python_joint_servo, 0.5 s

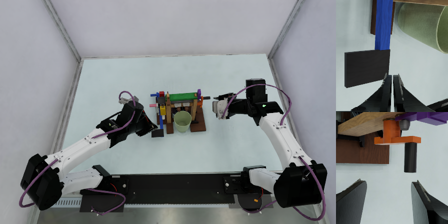R joints 6 66 52 -35 -48 -88, 291 -173 197, 36 79 -50, 76 5 64, 40. L joints -39 63 40 -21 -3 -60, 225 89 129, 57 -43 -70, 16 -78 61, 0. Camera -185 7 961, 50 2 -87, 0 -100 -3
right.servo_j([0.104, 1.155, 0.908, -0.606, -0.844, -1.529])
right.gripper.move(0.040)
left.servo_j([-0.688, 1.108, 0.697, -0.370, -0.045, -1.052])
left.gripper.move(0.000)

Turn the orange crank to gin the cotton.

left.servo_j([-0.683, 1.095, 0.657, -0.352, -0.006, -1.038])
